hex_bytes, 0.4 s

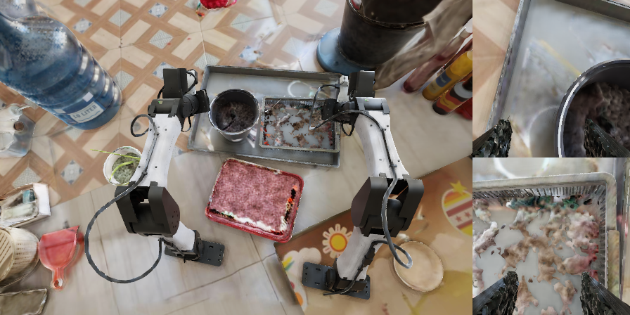R 253 768 433, -15 86 48, 97 22 -10, 46. L -181 699 456, 13 79 60, 98 -18 2, 52. Camera 891, -8 94 34, 100 9 0

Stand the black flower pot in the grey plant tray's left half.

8097FB7EE80A8167F884272C8349587E57E8814750
